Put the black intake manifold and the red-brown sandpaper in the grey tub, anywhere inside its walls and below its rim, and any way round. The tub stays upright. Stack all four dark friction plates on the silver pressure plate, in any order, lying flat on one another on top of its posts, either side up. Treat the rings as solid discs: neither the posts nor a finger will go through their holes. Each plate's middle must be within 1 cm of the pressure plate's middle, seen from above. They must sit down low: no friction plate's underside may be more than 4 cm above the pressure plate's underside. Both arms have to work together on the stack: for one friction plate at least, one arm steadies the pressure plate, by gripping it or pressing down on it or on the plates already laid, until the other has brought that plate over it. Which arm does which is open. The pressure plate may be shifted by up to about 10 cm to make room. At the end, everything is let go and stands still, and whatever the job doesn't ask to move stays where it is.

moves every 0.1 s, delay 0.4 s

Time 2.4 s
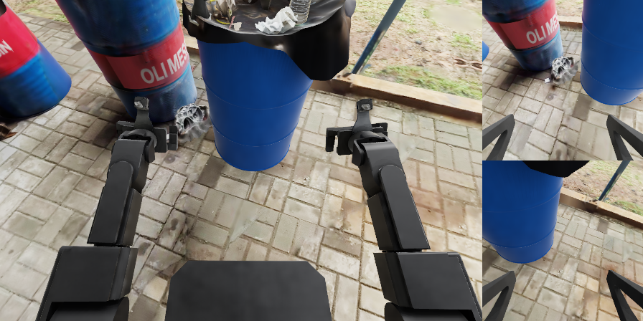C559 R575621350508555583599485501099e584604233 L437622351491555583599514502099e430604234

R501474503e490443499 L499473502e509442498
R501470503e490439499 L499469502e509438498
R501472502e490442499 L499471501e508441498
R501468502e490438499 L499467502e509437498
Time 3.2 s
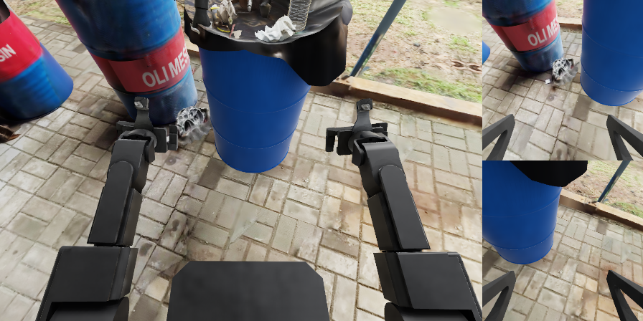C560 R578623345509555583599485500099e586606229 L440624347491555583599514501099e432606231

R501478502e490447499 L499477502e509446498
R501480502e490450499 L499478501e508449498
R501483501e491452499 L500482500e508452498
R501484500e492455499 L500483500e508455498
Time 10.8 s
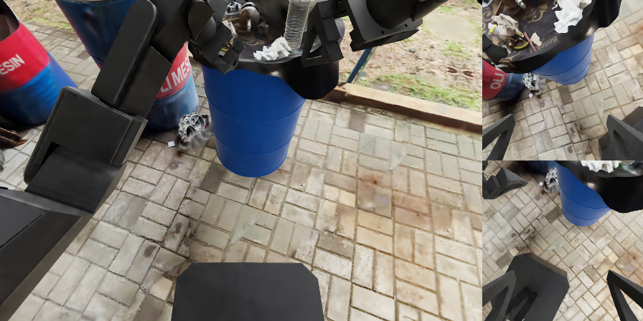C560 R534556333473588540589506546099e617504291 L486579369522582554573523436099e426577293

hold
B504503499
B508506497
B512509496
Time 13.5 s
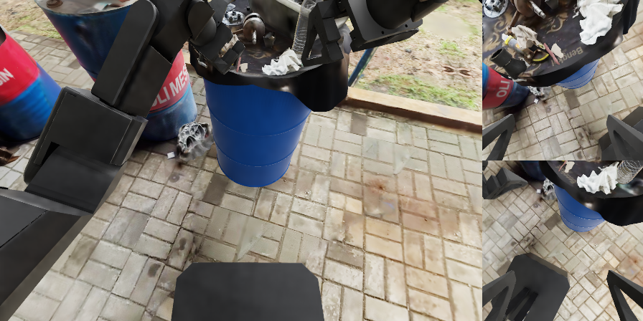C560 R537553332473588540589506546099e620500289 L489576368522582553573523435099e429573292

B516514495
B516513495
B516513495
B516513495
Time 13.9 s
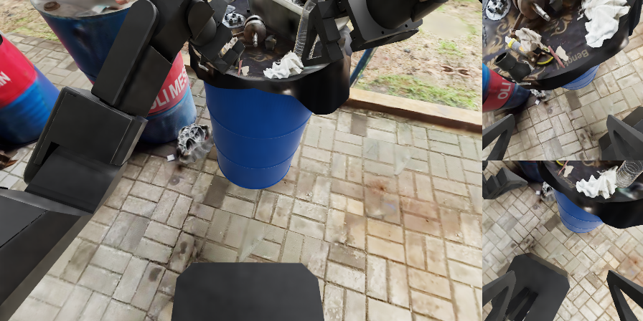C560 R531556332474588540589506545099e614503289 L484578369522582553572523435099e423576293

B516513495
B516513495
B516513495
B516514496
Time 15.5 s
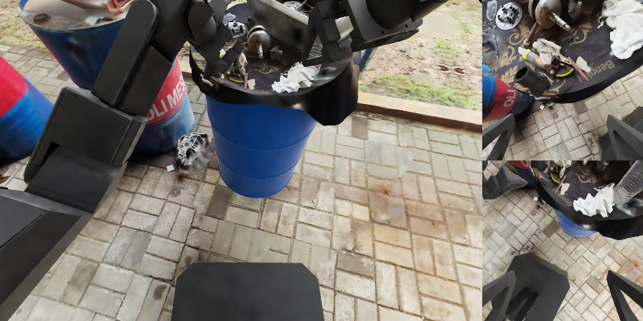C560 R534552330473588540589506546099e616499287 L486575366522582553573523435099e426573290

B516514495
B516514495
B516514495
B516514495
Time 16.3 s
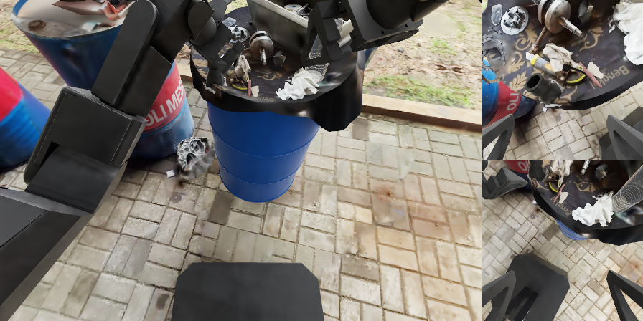C560 R535552330473588540589506545099e618499287 L488574366522582553573523435099e427572290

B516513495
B516514495
B516514495
B516514495
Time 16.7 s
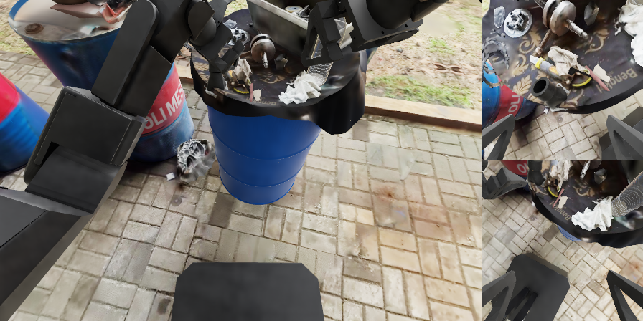C560 R536555331474588540589506545099e618502288 L489578368522582553572523435099e428575292

B516514495
B516513495
B516513495
B516513495
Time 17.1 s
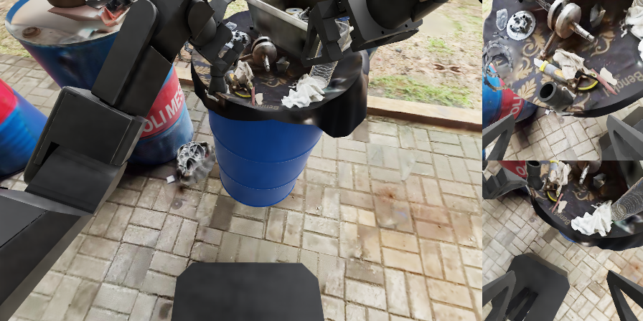C559 R535554332473588540588506547099e618501291 L486577367521582554574523436099e427574290

B516513495
B516514496
B516514495
B516514495
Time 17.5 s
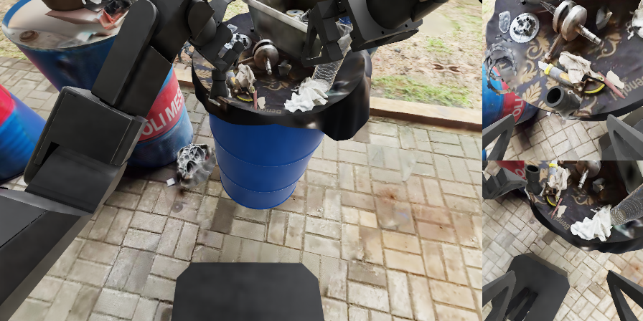C560 R533551331474588540589506545099e615499288 L485574368522582553572523435099e425572292

B516514495
B516513495
B516513495
B515513495
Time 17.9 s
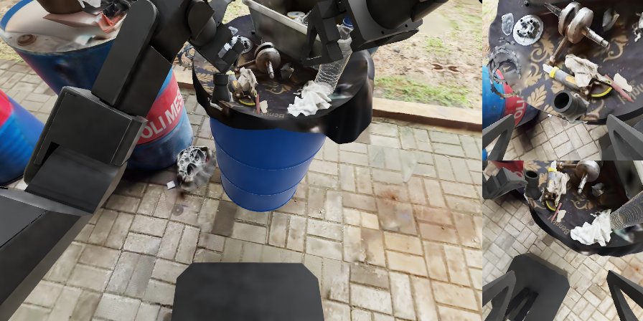C560 R534554331473588540589506546099e617502289 L486577368522582554573523435099e426575291

B515513495
B515514495
B516514495
B516514495
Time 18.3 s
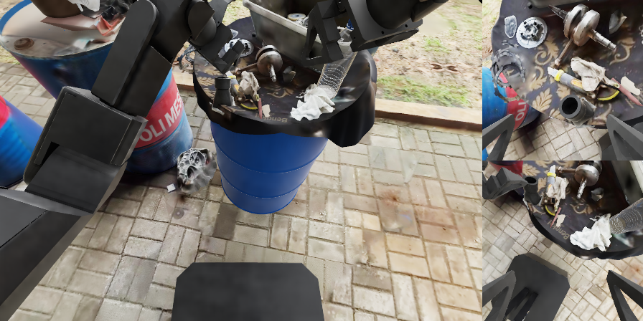C559 R535554331473588540589506546099e618501289 L487577368522582554573523436099e427575291

B516514495
B516513495
B516513495
B516513495
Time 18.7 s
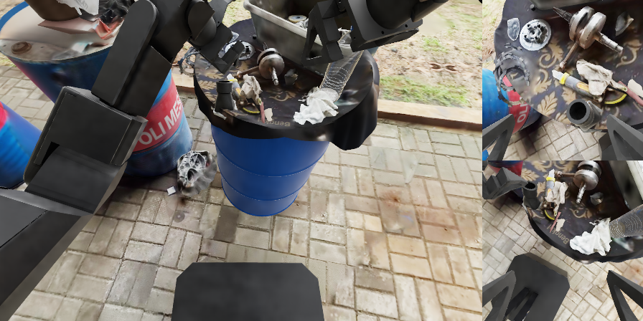C559 R537552332474588540589506545099e619499289 L490575369523582553572523434099e429573294

B516513495
B516514495
B516514495
B516514496
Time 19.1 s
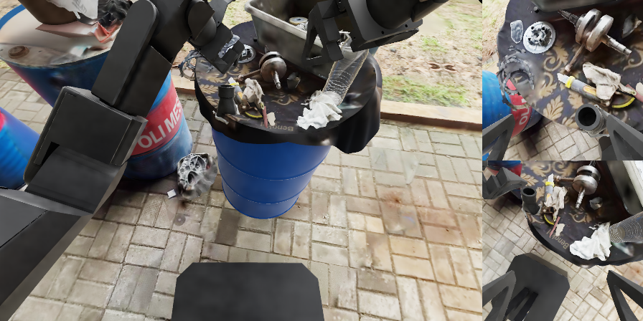C560 R537550333473588540588506546099e620498291 L489573369522582554573523436099e429571292

B516514495
B516513495
B516513495
B516513495
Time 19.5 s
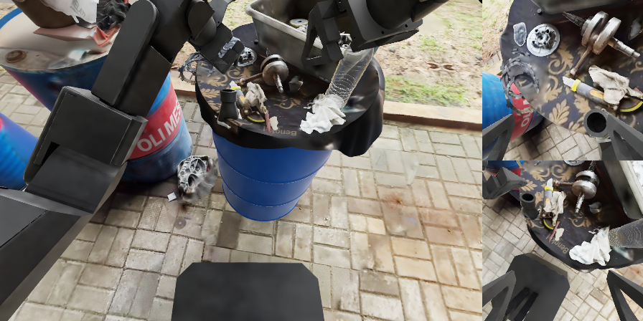C560 R532552329473588540589506545099e614500287 L484575366522582553573523435099e424573290

B515514495
B515514495
B515514495
B516514495
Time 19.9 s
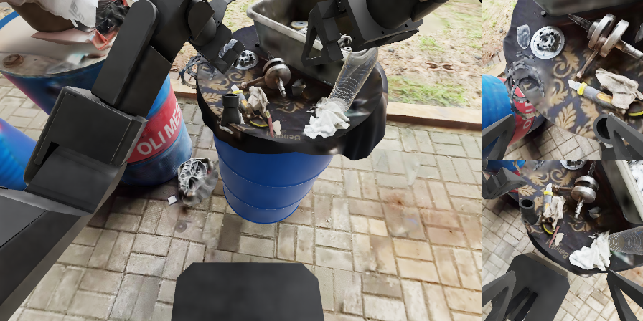C560 R534555328473588540588506546099e617503286 L486578364522582554573523436099e426576288

B516513495
B516513495
B516513495
B516513495
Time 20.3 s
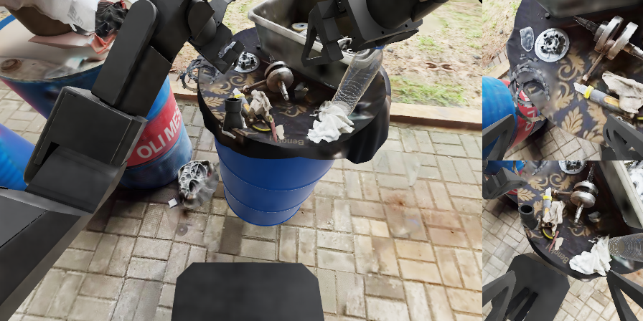C560 R533554330473588540588506546099e616501289 L485576366522582554573523436099e425574290

B516514495
B516514495
B516514495
B516514495
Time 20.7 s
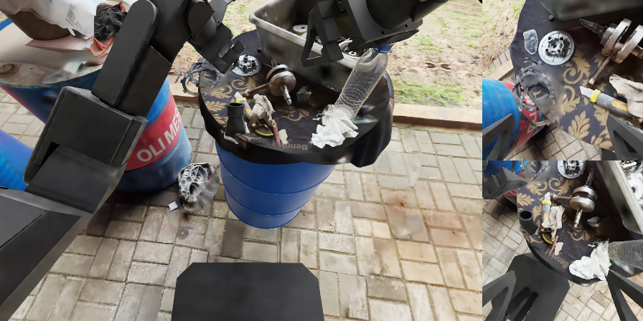C560 R533555331473588540588506546099e616502289 L485577367522582554573523436099e426575290

B515514496
B515513496
B515513495
B516513495
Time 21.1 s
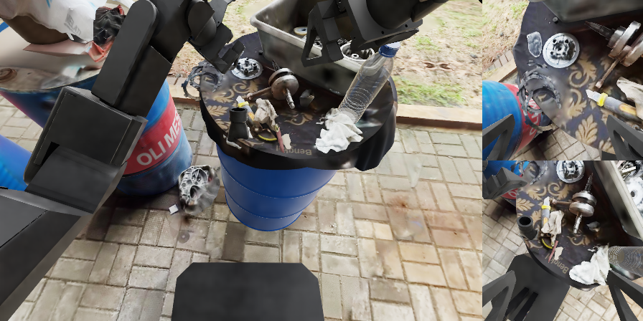C561 R532551329474588540589506545099e614498286 L484574365522582553572523435099e424571290

B516513495
B516514495
B516514495
B516514495
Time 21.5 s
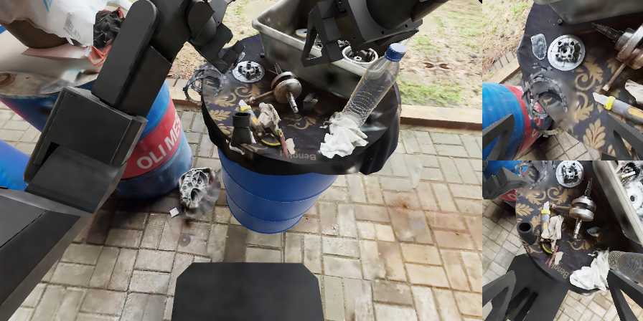C560 R536553329474588540589506545099e618500286 L488576366522582553572523435099e428574291

B516514495
B516514495
B516514495
B515513495
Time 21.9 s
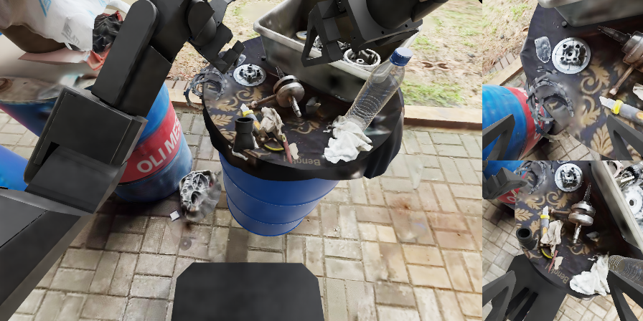C560 R535554331473588540589506546099e618501289 L487576368522582553573523435099e427574292

B515513495
B515513495
B516514495
B516514495
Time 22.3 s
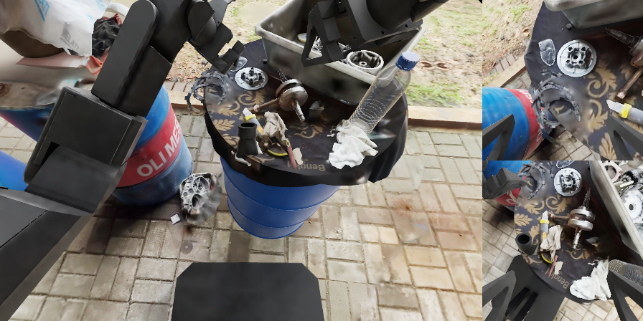C560 R538552328473588540589506546099e620499286 L490575365522582553573523435099e430572289

B516514495
B516514495
B516514495
B516513495
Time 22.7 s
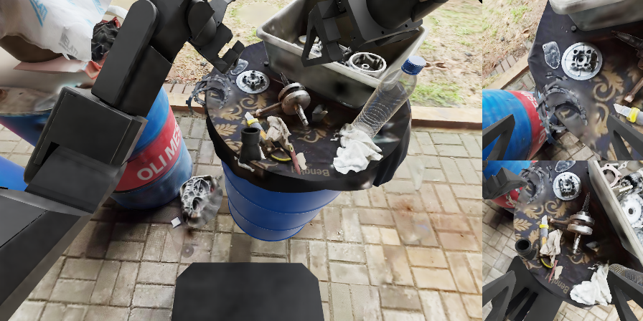C560 R537554332473588540588506547099e620501291 L489576367521582554574523437099e430574290

B516513495
B515513495
B515514495
B515514495
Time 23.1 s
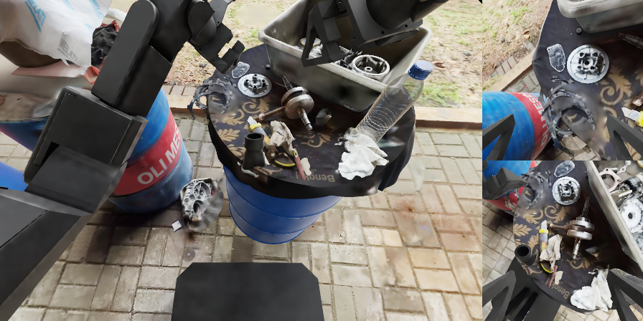C560 R534554333473588540589506546099e617502291 L486577369522582554573523436099e427575293

B515514495
B516514495
B516514496
B516513495
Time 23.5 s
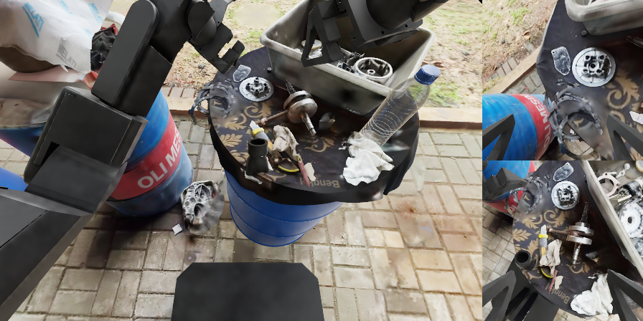C560 R534554331473588540588506546099e617502289 L486577367522582554573523436099e427575291

B516513495
B516513495
B516514495
B515514495
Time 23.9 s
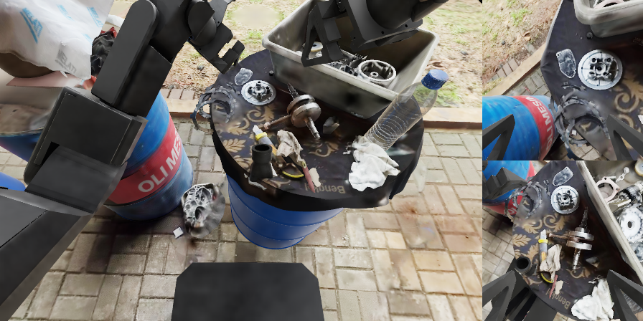C560 R531551331473588540588506546099e614499290 L483574367522582554573523436099e423572291

B515514495
B515514495
B516514495
B516514495
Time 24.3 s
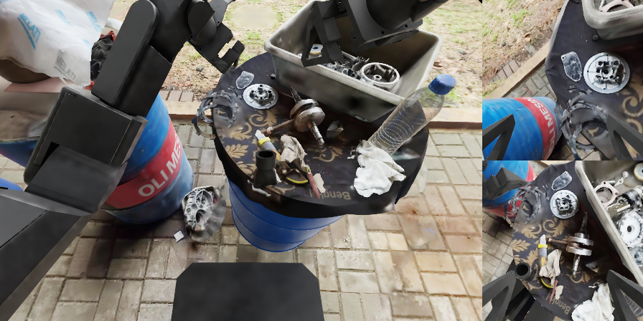C560 R535553332474588540589506545099e617500289 L487576368522582553572523435099e427574292

B516514495
B516514495
B516513495
B516513495
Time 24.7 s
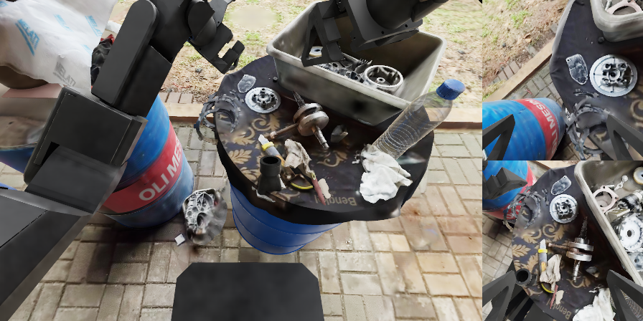C560 R536553331473588540589506546099e618501289 L488576367522582553573523435099e428574291

B515513495
B511510497
B508508498
B504505499
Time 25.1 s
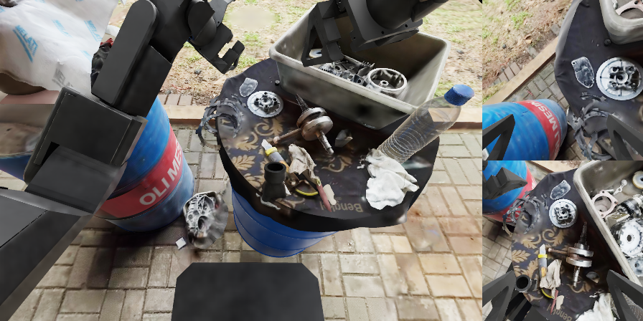C560 R538552327473588540589506546099e621500284 L491575363522582554573523435099e431573287

hold
hold
hold
hold
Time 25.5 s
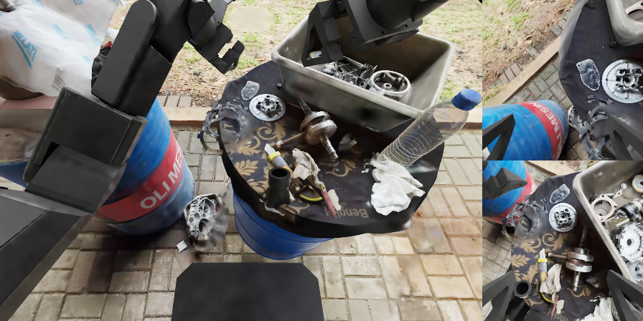C560 R532554332473588540588506546099e615501290 L484577368522582554573523436099e424574291

R497510490498497501464 L499508487496496501500
R493520479496495502464 L498516475491493501500
R494525473494495501478 L503518471491494500500e471478503
R494529470493495501500 L497518470491495505500e465464509
R494528471494495502500 L495512472492494505500
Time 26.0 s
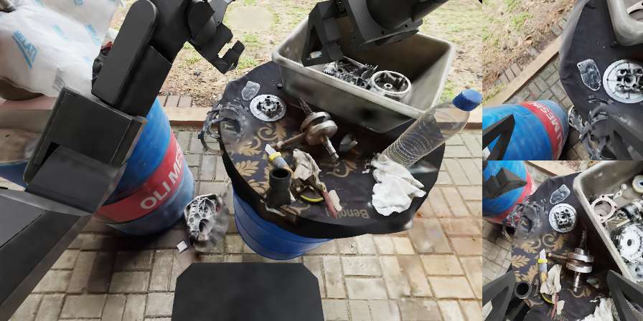C560 R536554332473587540588506547092e619501290 L488577367520582553574522437099e427573292

R495529471493495501500 L501509473494496503500
R496529470493495501500 L503515469492496502500
R494528470494495502500 L500518468490494503500e491472510
R495528470493495501500 L498513473492495503500e493474510
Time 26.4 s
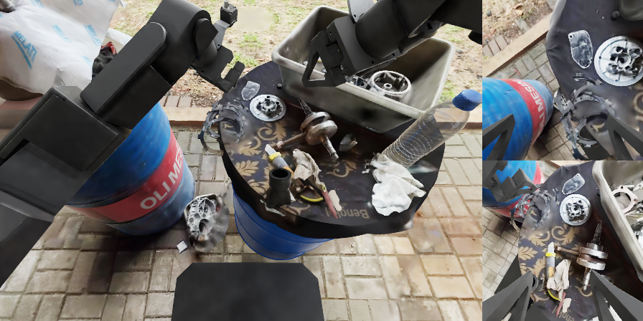C560 R532561324468588535585510552062e619506291 L486586356514590541583512445099e419567292

R495528470493494501500 L499512474493495503500
R494527472494495501500 L500515471491495502500
R495526472494495501500 L501516471491496501500
R496516480496496501500 L499507484496498501500
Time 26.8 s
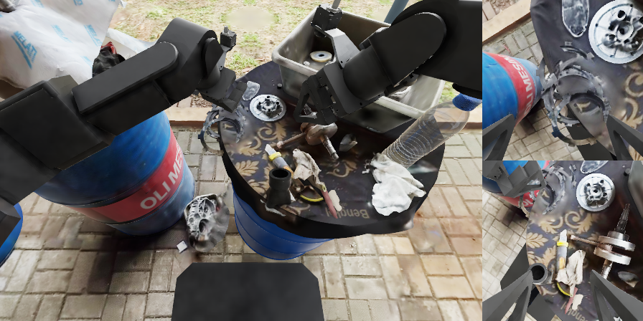C560 R530570314464589527581516557062e619512292 L486593344509595529588506453099e415558296

R497514484496497500500 L499505486496498501500e500486506
R496514485497497501500 L499505486495497501500e501484507
R496515483497497501500 L498504489497499502500
R496512484497497500500 L500504490497498501500
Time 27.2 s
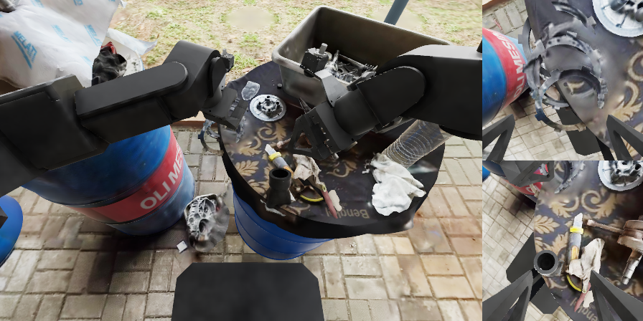C560 R528579305461590518577521560062e619518292 L486599335505598519592503461099e414554297

R496510486497497500500 L500505489497499501500e501490505
R495509488497497501500 L502504490497500500500e502486506
R497509488497498500500 L499500494499500501500
R497509489 L499500495499499501500
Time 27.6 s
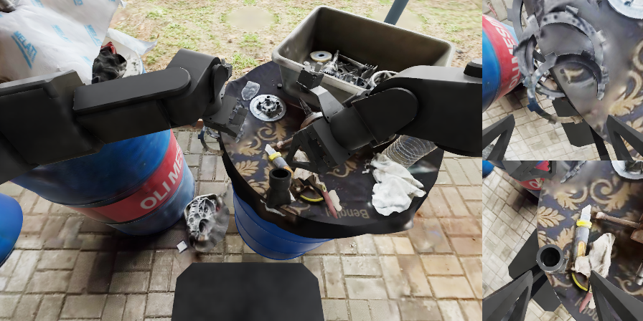C560 R527583302460590515575523562062e619521293 L485601330503599513594501465099e415550299

R496508489498498501500 L499503493498499500500
R496507488498497501500 L500503493e502486506
R499505492 L500500495e502485506
R499504494 L497494503503501502500
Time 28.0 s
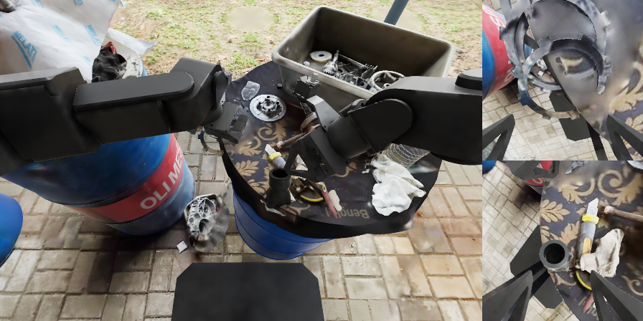C560 R527585299459590513574524562062e618523293 L485604327503600508595500468099e415548301

R499504495 L500496501
R499504495 L501498500
R499502496 L501498499
R499500497 L501498500
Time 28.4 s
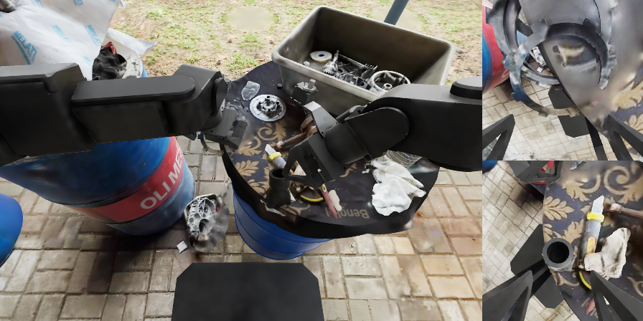C560 R526587298459590512573525563062e617524293 L485606324502600506595500468099e416545302

R499500498
hold
hold
hold
